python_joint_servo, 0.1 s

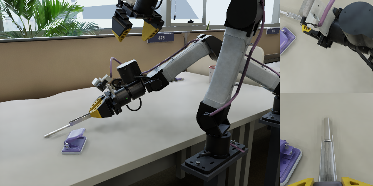R joints 52 152 117 12 -12 -5, 405 346 68, 39 83 -39, 91 -42 0, 20. L joints 13 77 98 -82 5 12, 277 278 322, 49 2 -87, 0 -100 -2, 94. Camera -340 845 380, 69 -67 -27, -69 -72 0
right.servo_j([0.908, 2.648, 2.035, 0.202, -0.205, -0.093])
right.gripper.move(0.020)
left.servo_j([0.226, 1.340, 1.708, -1.437, 0.092, 0.210])
left.gripper.move(0.094)

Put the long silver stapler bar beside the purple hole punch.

right.servo_j([0.907, 2.708, 2.022, 0.218, -0.219, -0.108])
right.gripper.move(0.013)
